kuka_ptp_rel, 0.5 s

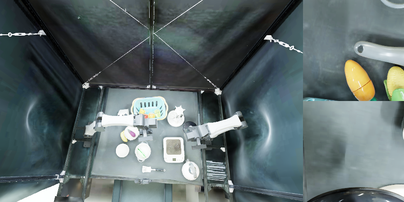R joints 13 59 51 -83 12 -82, 39 -320 132, 20 3 -98, -15 99 0, 23. L joints 3 125 125 -81 -3 82, 62 11 151, 6 -15 -99, -15 98 -16, 39. Camera -268 -30 1331, 39 1 -92, 2 -100 0

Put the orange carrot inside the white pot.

R: GRIP(0.0)
L: PTP_REL {A1 0.53, A2 7.34, A3 0.30, A4 1.41, A5 -0.08, A6 1.07}
L: GRIP(51.0)
